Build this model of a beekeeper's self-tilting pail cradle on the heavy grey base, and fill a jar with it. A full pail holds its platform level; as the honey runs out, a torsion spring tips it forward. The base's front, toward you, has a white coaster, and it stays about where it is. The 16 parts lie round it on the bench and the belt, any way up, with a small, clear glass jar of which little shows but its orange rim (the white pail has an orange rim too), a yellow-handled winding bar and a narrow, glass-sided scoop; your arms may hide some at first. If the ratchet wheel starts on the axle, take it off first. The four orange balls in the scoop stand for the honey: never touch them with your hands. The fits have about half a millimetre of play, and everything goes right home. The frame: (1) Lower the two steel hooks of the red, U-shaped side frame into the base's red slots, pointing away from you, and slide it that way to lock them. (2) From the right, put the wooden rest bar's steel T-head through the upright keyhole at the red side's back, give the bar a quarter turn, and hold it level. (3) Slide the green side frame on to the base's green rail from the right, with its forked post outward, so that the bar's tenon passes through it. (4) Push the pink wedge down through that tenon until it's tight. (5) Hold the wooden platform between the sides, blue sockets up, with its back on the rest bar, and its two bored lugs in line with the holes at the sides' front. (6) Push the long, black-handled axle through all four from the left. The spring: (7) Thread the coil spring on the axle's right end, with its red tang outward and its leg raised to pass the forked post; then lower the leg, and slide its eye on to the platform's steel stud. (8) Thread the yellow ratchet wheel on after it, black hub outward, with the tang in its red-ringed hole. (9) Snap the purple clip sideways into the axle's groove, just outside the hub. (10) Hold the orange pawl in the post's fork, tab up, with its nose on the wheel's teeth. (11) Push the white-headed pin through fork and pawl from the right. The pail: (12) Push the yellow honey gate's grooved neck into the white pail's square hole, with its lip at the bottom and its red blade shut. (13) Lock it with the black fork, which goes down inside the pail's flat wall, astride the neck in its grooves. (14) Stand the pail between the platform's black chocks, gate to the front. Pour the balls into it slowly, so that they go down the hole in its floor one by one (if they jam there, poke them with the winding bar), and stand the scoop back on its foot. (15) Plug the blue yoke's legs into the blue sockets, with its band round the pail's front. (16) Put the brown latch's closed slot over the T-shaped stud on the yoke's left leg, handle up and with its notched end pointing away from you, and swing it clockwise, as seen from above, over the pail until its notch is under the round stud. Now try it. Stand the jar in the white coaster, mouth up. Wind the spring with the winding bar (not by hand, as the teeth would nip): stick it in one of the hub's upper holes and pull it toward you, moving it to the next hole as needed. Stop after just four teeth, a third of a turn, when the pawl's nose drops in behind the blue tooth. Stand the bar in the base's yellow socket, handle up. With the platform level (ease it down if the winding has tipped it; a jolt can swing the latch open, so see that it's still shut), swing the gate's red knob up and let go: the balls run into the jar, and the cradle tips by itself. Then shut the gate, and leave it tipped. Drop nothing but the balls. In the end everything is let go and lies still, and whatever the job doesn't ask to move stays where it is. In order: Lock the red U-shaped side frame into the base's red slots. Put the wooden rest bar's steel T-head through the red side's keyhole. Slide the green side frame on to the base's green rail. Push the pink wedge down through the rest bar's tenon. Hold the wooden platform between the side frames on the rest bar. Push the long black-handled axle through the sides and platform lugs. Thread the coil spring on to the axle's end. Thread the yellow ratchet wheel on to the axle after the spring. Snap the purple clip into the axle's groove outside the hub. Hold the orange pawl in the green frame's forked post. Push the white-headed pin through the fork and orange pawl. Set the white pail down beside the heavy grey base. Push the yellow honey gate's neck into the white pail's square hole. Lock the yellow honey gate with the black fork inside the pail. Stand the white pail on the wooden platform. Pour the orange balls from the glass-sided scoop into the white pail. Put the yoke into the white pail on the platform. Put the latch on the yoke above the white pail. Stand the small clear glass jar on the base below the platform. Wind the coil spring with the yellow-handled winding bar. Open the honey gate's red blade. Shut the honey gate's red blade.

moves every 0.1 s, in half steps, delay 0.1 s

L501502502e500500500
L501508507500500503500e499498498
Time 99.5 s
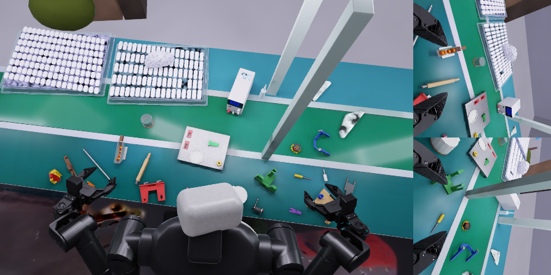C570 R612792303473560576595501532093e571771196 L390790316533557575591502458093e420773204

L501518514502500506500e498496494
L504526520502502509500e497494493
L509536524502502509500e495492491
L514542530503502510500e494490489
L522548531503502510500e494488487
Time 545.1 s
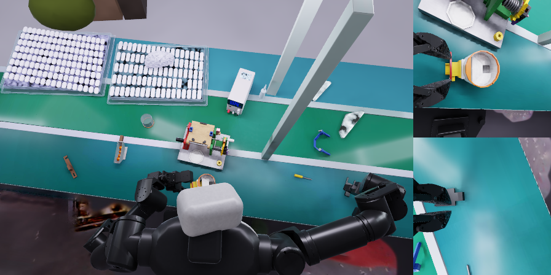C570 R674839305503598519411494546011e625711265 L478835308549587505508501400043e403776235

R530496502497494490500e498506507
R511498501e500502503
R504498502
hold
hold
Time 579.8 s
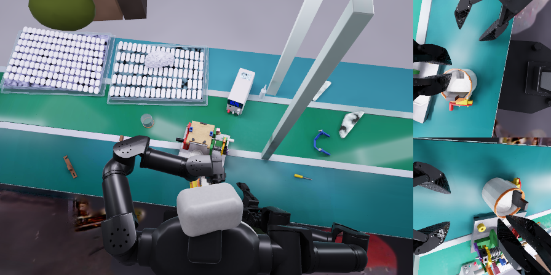C570 R532838306464569563530444578058e621746238 L507823311500600500400500494016e423736312

L499534498
L499522496
L499522496
L500526497
L497532497
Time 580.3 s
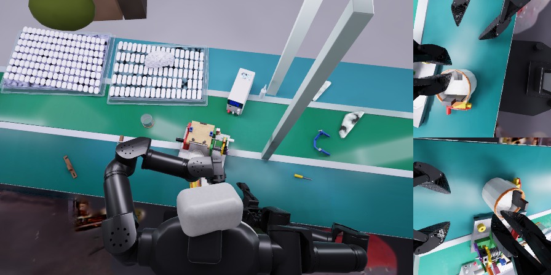C570 R532838306464569563530444578058e621746238 L507829311501600501400501494016e424738311

L497524497
L497520497
L500518497
L500512497498500501484
L499504498498500501484
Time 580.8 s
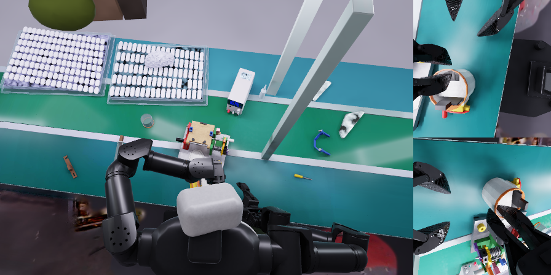C570 R532838306464569563530444578058e621746238 L507834311500600500400500493012e425740311

L499502498500500500489
hold
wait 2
L499490498
L499476498
L500468500
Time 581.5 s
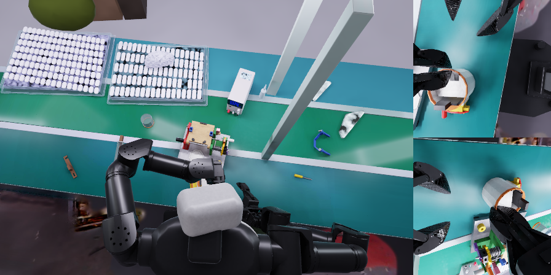C570 R532838306464569563530444578058e621746238 L507832310500600500400500494003e425739311

L503464503
L501466502
L503466503
L503470503
L503482503
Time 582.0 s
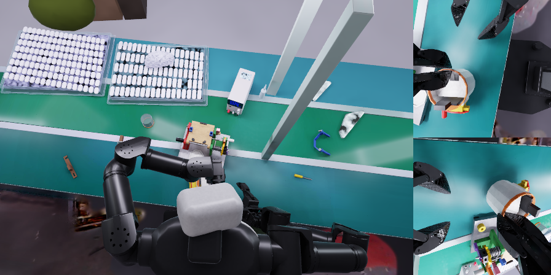C570 R532838306464569563530444578058e621746238 L507826310500600500400500494003e424737312

L501492502
hold
hold
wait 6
L492484535501494502498e497484505
L471436614505476506498e487448513
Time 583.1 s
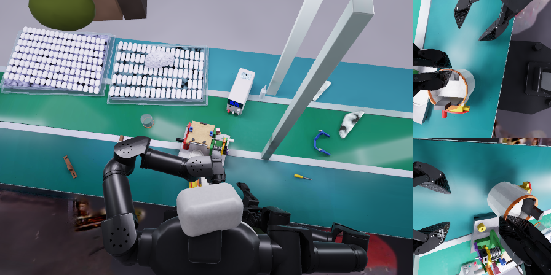C570 R532838306464569563530444578058e621746238 L506823311500600500400500493003e422732312

L452368698511454507498e477406519
L447310728512444498498e469384515
L455294693511448491498e468388505
L470346625508466488498e479422499
L489430553505486493498e490466498
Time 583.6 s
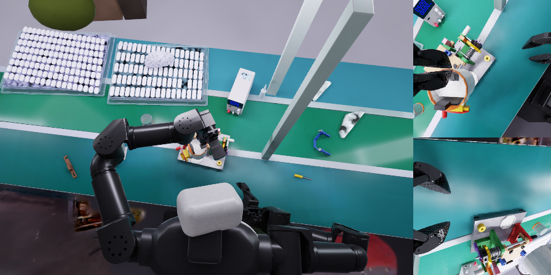C570 R532838306464569563530444578058e621746238 L495785353500600505411502455003e418715315

L497486513
hold
hold
hold
L501506504500496500498e504502502
L504514517496486498498e514504504
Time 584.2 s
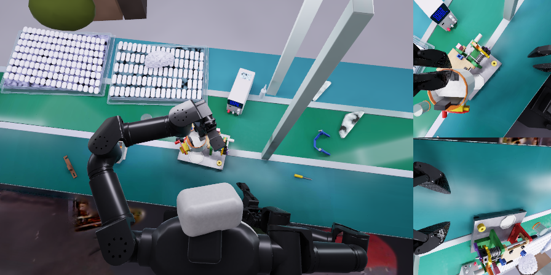C570 R532838306464569563530444578058e621746238 L495783355500600505412503453003e418711315

L509526536493472498498e530506509
L510536554493460498498e546508512
L508544563493450498498e556510512
L501548571492444499498e563512511
L492548573496442501498e567512510
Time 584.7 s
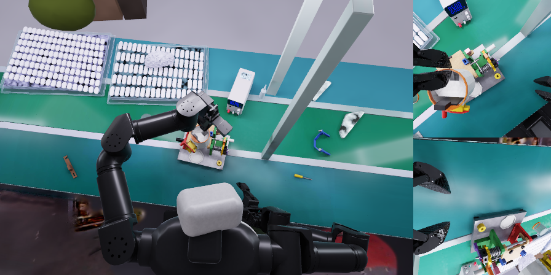C570 R532838306464569563530444578058e621746238 L497790367503600499431501427003e426713317

L487544570500442503498e565512507
L479538560501446504498e562512504
L479530550501454504498e555510502
L481522536501466504498e543508499
L488512523503480503498e527504499
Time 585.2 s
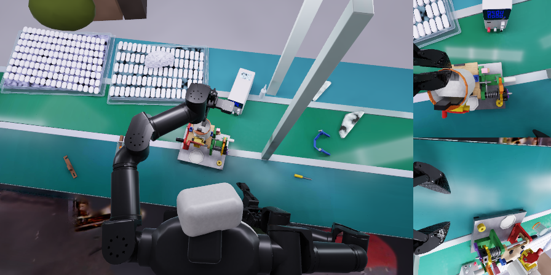C570 R532838306464569563530444578058e621746238 L493799382501600499474500404003e441715318

L495506509501492502498e512502498
hold
hold
hold
hold
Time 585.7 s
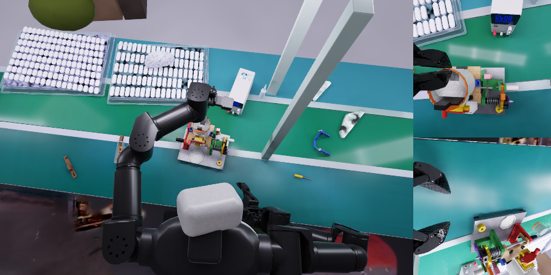C570 R532838306464569563530444578058e621746238 L492800384500600500477500403003e443716318

L496496501498498501498
L494492502
L495496504
L498502501
L498506501
L498506501
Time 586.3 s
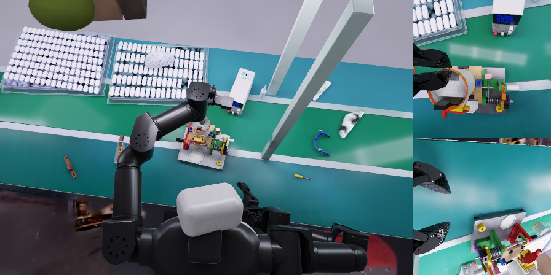C570 R532838306464569563530444578058e621746238 L492800384500600499478499402003e444716318

L498504501
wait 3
L501504502
L500508500
L500510500
L498510501
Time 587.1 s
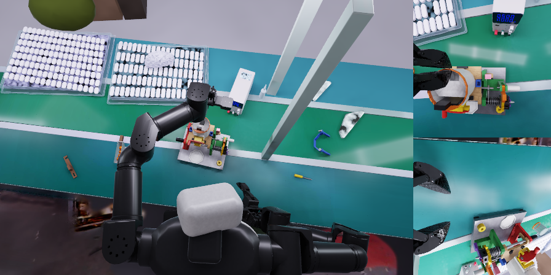C570 R532838306464569563530444578058e621746238 L491801384500600499478499402003e444716318

L498506501
L498504501
L501506502
L501506502
L500506500
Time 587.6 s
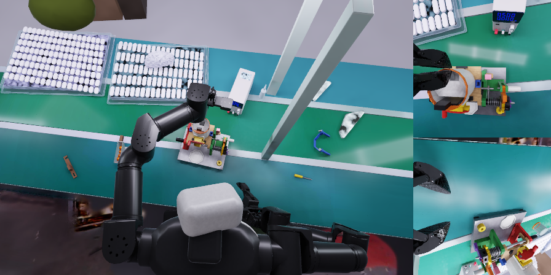C570 R532838306464569563530444578058e621746238 L492803384500600499478499402003e444717318

L498506501
L498506501
L498506501
L500506503e502516499
L500506503e502516499
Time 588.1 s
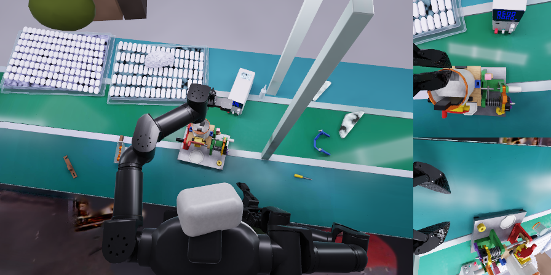C570 R532838306464569563530444578058e621746238 L491804384499600500478499402003e445719318

L502508499
L500506500
L500504503
hold
hold
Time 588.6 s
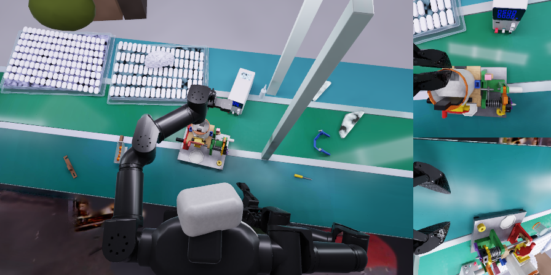C570 R532838306464569563530444578058e621746238 L491806384500600499478499402003e445720317

hold
hold
L500502500501500502514
L500502500501500502512
L500500500501500502510
hold
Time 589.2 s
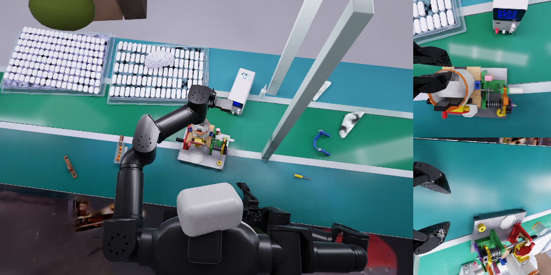C570 R532838306464569563530444578058e621746238 L491806384499600500478500402011e445721317

hold
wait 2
L500488500
L500476500
L500468500
L497468500499500498500
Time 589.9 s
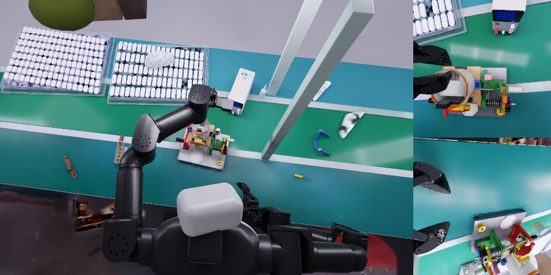C570 R532838306464569563530444578058e621746238 L492803384499600500478500402013e445719318

L499476498
L498488501
hold
hold
hold
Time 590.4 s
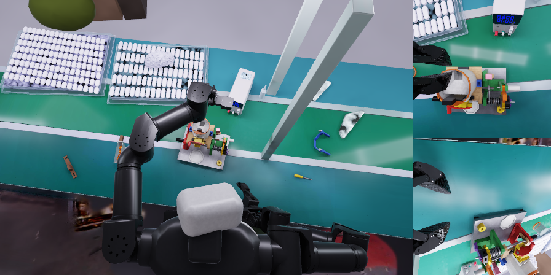C570 R532838306464569563530444578058e621746238 L491800384499600500478500403013e443717318

L489496514504504502500e493498501
L456490554523516510500e470492501
L417480601545532520500e442482501
L394470617553546527500e421476497
L395464606551556531500e411474492
L408468580545560530500e406474486
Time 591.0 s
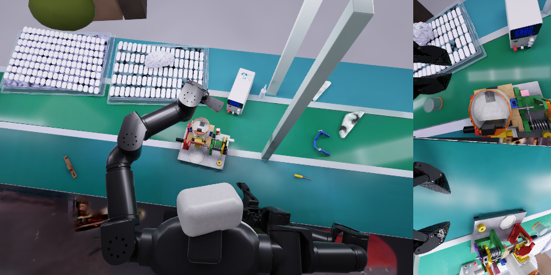C570 R532838306464569563530444578058e621746238 L476794405490594533450524417013e432714318

L430482544534558526500e415476481
L450496515522546521500e431482481
L469502500511528514500e457490486
L487504497502512506500e482496494
hold
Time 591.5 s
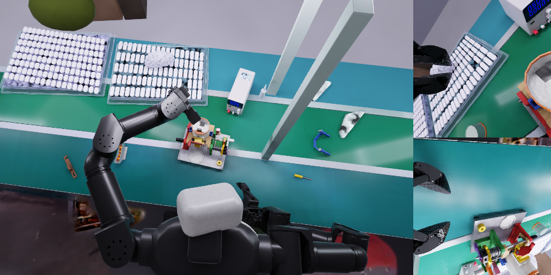C570 R532838306464569563530444578058e621746238 L464791413492581558418528449013e415709314

hold
hold
hold
L493500503501502502500e496498498
L474504513505508506500e486498496
L442514521510518512500e474496490
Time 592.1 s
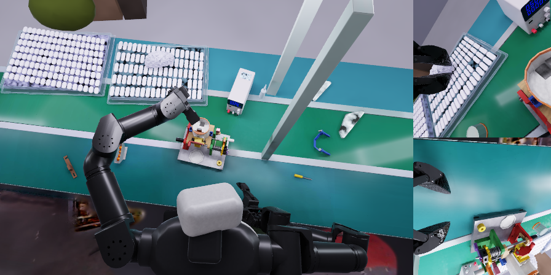C570 R532838306464569563530444578058e621746238 L463791414493581559417528452013e414709314

L411526520509524518500e461492483
L385542511506530521500e452490479
L367556494500534523500e446490474
L341574466492536525500e442492470
L329588435483536524500e441492465
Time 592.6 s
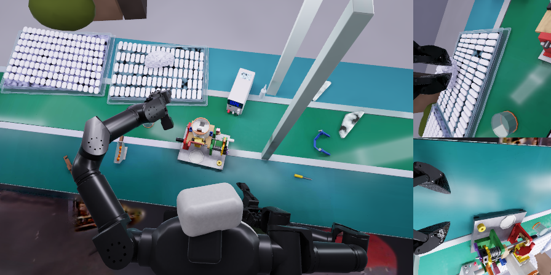C570 R532838306464569563530444578058e621746238 L438802415500577563403515483013e403707308

L318598403474532521500e441494463
L318600374465526518500e445496460
L326592355462518513500e450498461
L341578348462512510500e457498463
L367560358465508508500e464498468
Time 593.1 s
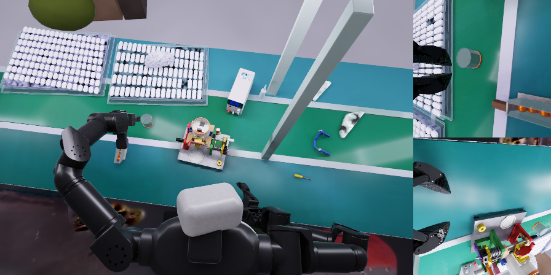C570 R532838306464569563530444578058e621746238 L397825384503592538400501505013e391706300

L400542386473504504500e473500473
L441522430483500501500e485500484
L473508470493500501500e494500492
L493500495
hold
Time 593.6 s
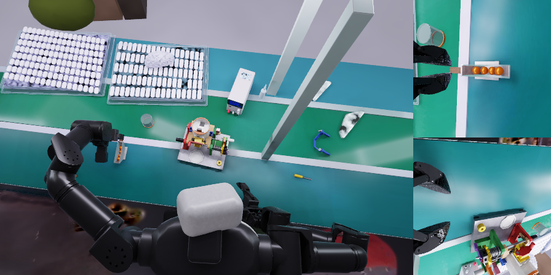C570 R532838306464569563530444578058e621746238 L383830368502597525400500507013e386706295

hold
hold
L498512501502500499517
L498524504503502500517
L497532505503504500513
L502520506502502499505
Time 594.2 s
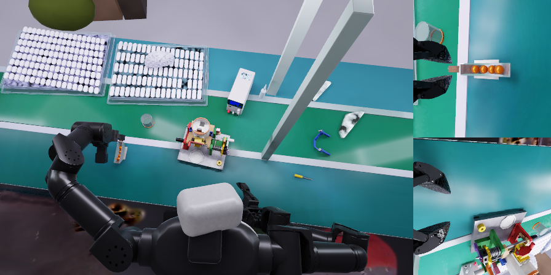C570 R532838306464569563530444578058e621746238 L383833368502596526400500508026e386707296

L501518507
L503522510
L503528510
L503524507
L503518507
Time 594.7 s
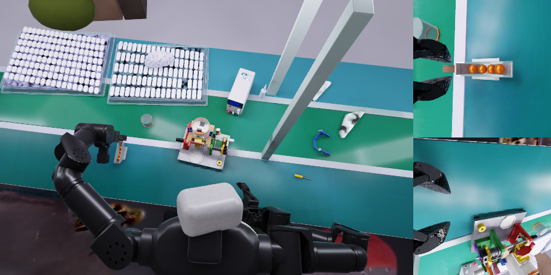C570 R532838306464569563530444578058e621746238 L383839370502596526400500508029e389712298

L502514506
L502508506501500502471
L503504503501500502471
L505500503502500499479
L504500502502500499485
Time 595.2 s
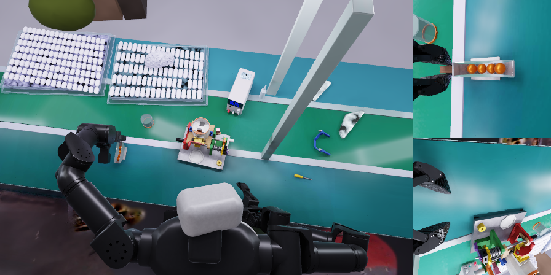C570 R532838306464569563530444578058e621746238 L383841370502596527400500508016e390714299

L504500502502500499485
L504502502500502500485
L504490502
L504476502
L501468504
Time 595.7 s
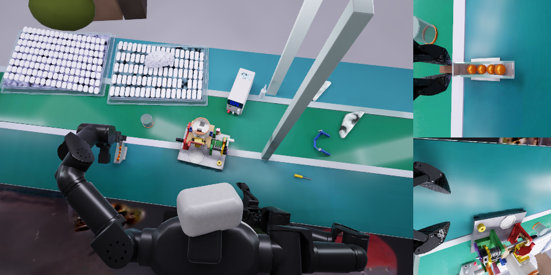C570 R532838306464569563530444578058e621746238 L383839370502596527400500509016e389712299

L498466504
L498468501
L500468503
L500472503
L500484503
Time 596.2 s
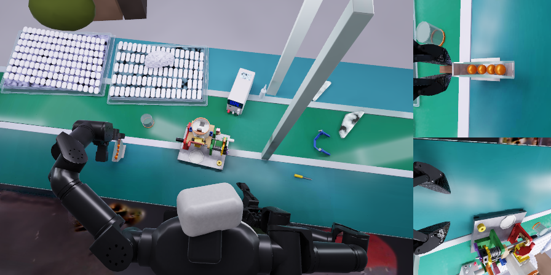C570 R532838306464569563530444578058e621746238 L383832370502596527400500509016e388708297

L500494500
hold
hold
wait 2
L517490515502506499490e508496507
L567464548505524496490e525484521
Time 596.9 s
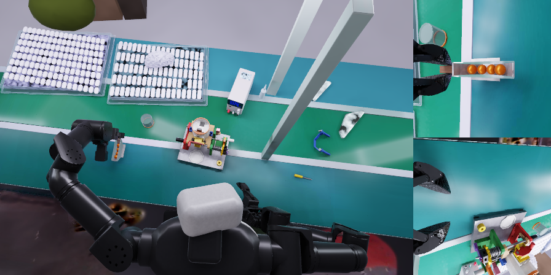C570 R532838306464569563530444578058e621746238 L384831371503596527400500510016e388706297

L641424589509548495490e551468541
L708384617513568494490e577450554
L755358608513582494490e598436557
L772346579510590500490e614428552
L767346541508590509490e624424539
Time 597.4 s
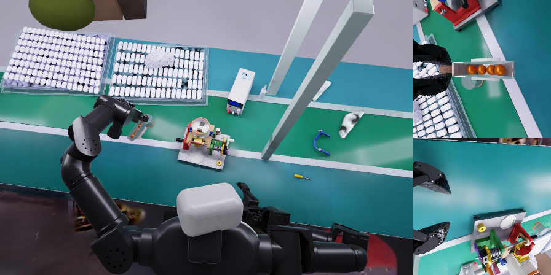C570 R532838306464569563530444578058e621746238 L426808390520594526419500559016e404696307

L749354509505586516490e628426525
L719372482505578519490e623434512
L677396470504562520490e605444500
L626424468502546519490e583460495
L576454480503528513490e552476494
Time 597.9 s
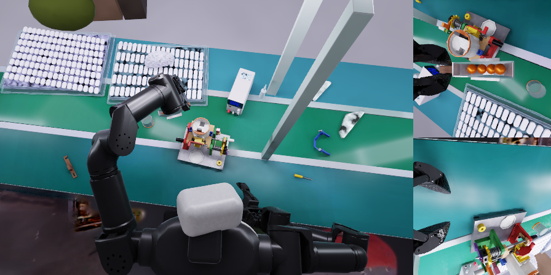C570 R532838306464569563530444578058e621746238 L478778388519597515473491596016e431681311

L531480493502510506490e520490496
L507496497
hold
L504500499
hold
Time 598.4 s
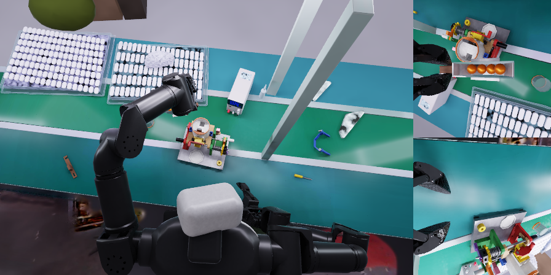C570 R532838306464569563530444578058e621746238 L484774386516598514482489598016e437679311

hold
L532510495498508494490e502512506
L600532478493528482490e514546520
L675556449486548470490e528582531
L706562421481556464490e539604533
L681552415482550465490e536602525
